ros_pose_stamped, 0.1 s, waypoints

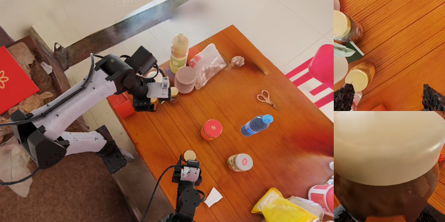R 252 0 72, 63 68 -37, 74 -68 -1, 50. L 256 241 164, 28 -23 -93, -58 -81 2, 68. Camera 152 -1 796, 19 27 -94, 82 -57 0
right_pose: {position: {x: 0.2515, y: -0.0001, z: 0.0717}, orientation: {x: -0.760, y: -0.332, z: -0.511, w: 0.227}}
right_gripper: {position: 0.0496}
left_pose: {position: {x: 0.2562, y: 0.2409, z: 0.1643}, orientation: {x: 0.936, y: -0.299, z: 0.173, w: 0.067}}
left_gripper: {position: 0.0683}

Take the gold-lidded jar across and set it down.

right_pose: {position: {x: 0.2659, y: -0.0320, z: 0.0834}, orientation: {x: -0.789, y: -0.180, z: -0.571, w: 0.140}}
right_gripper: {position: 0.0355}
left_pose: {position: {x: 0.2629, y: 0.2848, z: 0.1337}, orientation: {x: 0.965, y: -0.197, z: 0.172, w: 0.032}}
left_gripper: {position: 0.0644}
